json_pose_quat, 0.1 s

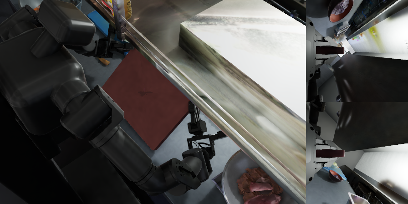R 443 -234 179, 46 81 36, 62 0 -79, 24. L 444 203 180, 47 -81 36, -61 0 79, 24. Camera -113 -656 1171, 36 45 -82, 78 -62 0
{"right": {"position": [0.443, -0.234, 0.179], "rotation": [0.706, -0.565, -0.013, -0.426], "gripper": 0.024}, "left": {"position": [0.444, 0.203, 0.180], "rotation": [0.706, 0.566, -0.011, 0.426], "gripper": 0.024}}

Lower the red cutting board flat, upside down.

{"right": {"position": [0.431, -0.233, 0.162], "rotation": [0.707, -0.582, 0.017, -0.402], "gripper": 0.000}, "left": {"position": [0.431, 0.203, 0.162], "rotation": [0.705, 0.583, 0.018, 0.403], "gripper": 0.000}}
